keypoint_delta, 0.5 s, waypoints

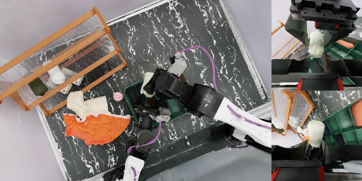R 65 676 36, -42 83 36, 85 50 -16, 51. L 47 705 17, 18 4 98, 89 43 -18, 38. Camera 898, 0 100 4, 100 0 0

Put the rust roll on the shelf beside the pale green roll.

R537492513515516487497496501 L491498499483497505489503499
